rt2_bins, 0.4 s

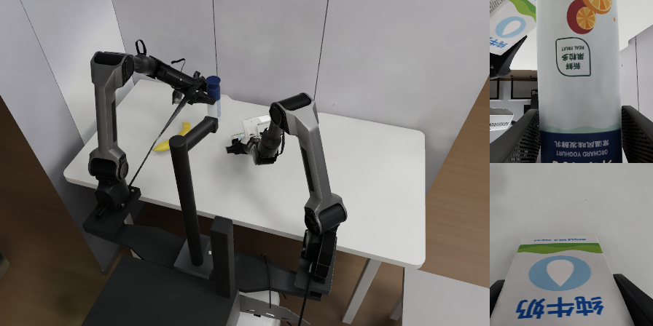R 350 10 63, 71 49 -50, 57 -82 1, 61. L 415 144 175, 20 -84 -50, 97 24 -1, 49. Camera -629 -276 1030, 66 19 -73, 28 -96 0

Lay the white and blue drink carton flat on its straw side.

0 122 123 115 128 127 128 114 128 128 128 128 128 128 147
